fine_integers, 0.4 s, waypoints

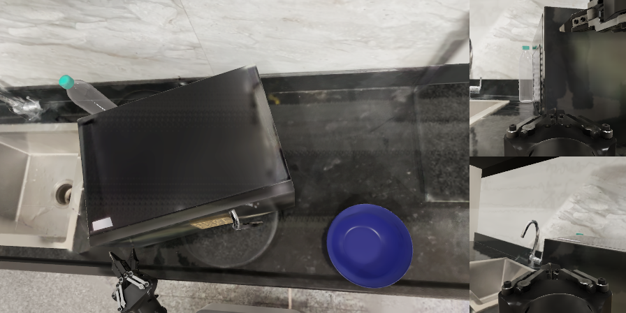R 449 194 207, 73 68 1, 67 -73 14, 0. L 457 209 83, 99 11 1, 11 -99 0, 0. Camera 476 -193 885, 27 18 -95, 5 -98 -17
44859,19402,20725,-17592,-8356,-18854,0,45683,20894,8270,-21567,-1153,-21731,0

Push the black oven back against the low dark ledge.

45292,19343,20796,-17674,-8366,-18809,0,45722,20852,8287,-21543,-1114,-21719,0
